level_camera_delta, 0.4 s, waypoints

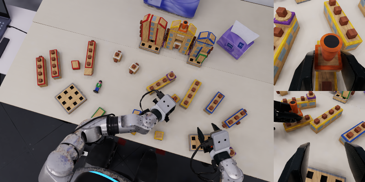R 244 746 87, -20 49 85, 97 -5 26, 49. L 135 810 199, 63 51 59, 68 0 -73, 31. Camera 857, 0 96 29, 100 0 0

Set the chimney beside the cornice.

R500500500500500500501 L500504500501500499469
